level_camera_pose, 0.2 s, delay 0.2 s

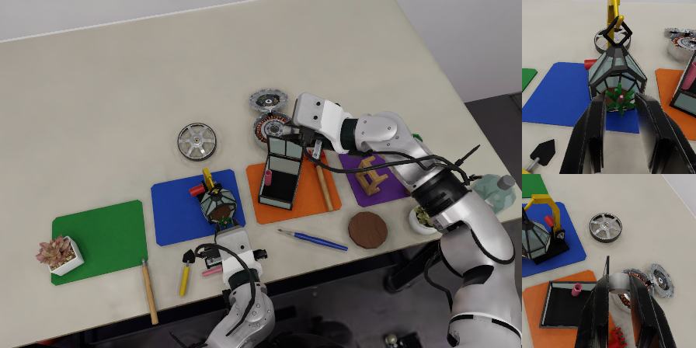R 48 531 378, -80 46 38, 23 -34 91, 17. L -62 631 243, -31 26 91, 95 -1 32, 22. Camera 712, 0 88 48, 100 0 0
R512633345420546538523466591017 L485658311469526591595499532022

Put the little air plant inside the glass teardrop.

R512633344420546537523466591015 L484659315465527590593501536020
